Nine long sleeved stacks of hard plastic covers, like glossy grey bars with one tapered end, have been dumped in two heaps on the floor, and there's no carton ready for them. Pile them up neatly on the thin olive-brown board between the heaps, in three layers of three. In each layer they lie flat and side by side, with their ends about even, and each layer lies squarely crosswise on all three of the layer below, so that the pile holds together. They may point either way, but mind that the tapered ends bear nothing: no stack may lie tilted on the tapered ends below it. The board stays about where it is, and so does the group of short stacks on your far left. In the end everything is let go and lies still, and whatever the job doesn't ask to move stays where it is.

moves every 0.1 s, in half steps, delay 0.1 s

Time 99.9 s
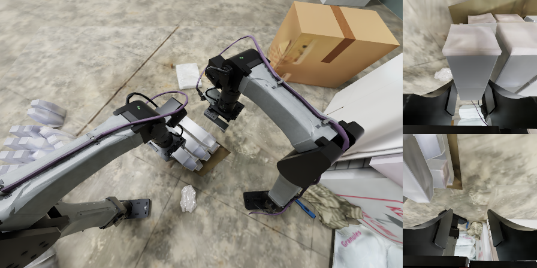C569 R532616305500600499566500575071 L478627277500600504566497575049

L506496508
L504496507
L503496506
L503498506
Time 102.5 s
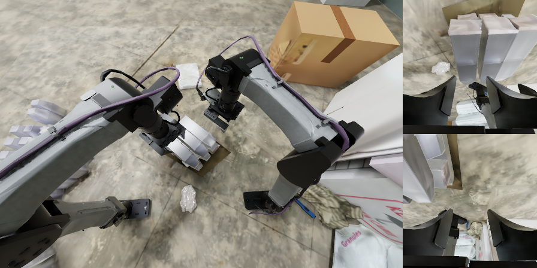C569 R532616305500600499566500575071 L477612283504599510564490576062

L408514505484506507500
L415518498483510506505
L425520491483510506505
L433520488483510506500
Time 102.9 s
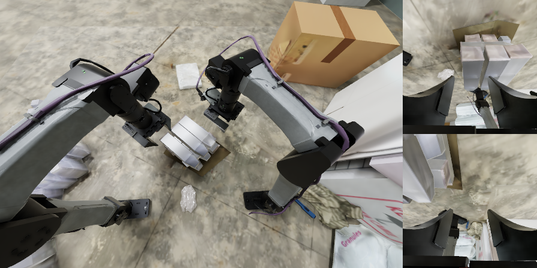C569 R532616305500600499566500575071 L464612290501600509563492577070

L446520483482510504500
L455520480483510503500
L460520478483508503500
L466522478480506503500
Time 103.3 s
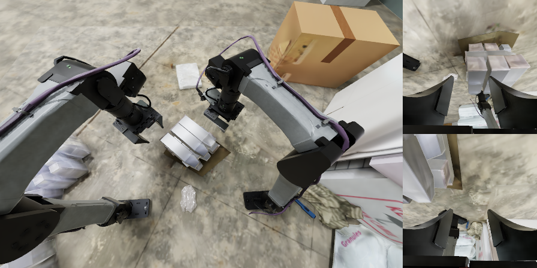C569 R532616305500600499566500575071 L457612292500600509564493577071

L472520478482506502500
L473520476482506502500
L476518476483504503500
L476518476484504501500
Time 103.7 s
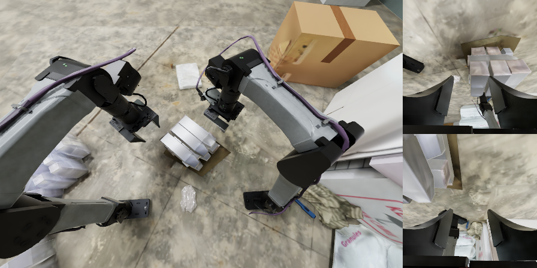C569 R532616305500600499566500575071 L453613293500600508565494576071

L477518477483504500500
L480518475483504500500
L486518475483504500500
L491516472484504501500
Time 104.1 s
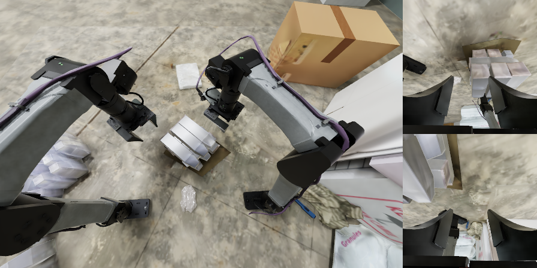C569 R532616305500600499566500575071 L450614294499600508565495576071

L494516472484504501500
L494514472484502501500
L494516472484502501500
L494514472486502500500
L494508477487502499500
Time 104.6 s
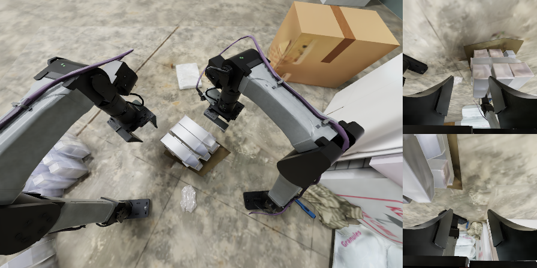C569 R532616305500600499566500575071 L450615293499600505566497575071

L497502486492500500500
L499500493
L503498497
L503496500
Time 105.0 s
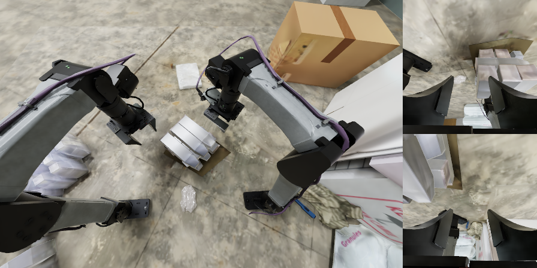C569 R532616305500600499566500575071 L449616291497600501566501575071

L504496501
L504496501
L503496503
L503496503
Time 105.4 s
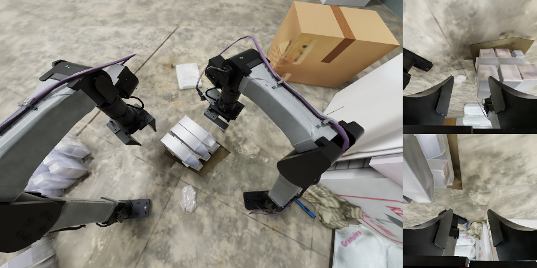C569 R532616305500600499566500575071 L449616290497600500566502575071

L503498503
L503498503
L503498503
L501498504
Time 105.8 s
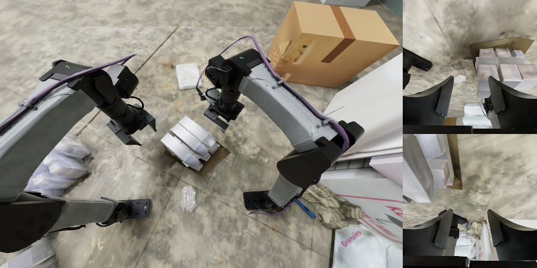C569 R532616305500600499566500575071 L449616290498600500566502575071

L501498504
L501498504
L500498503
hold
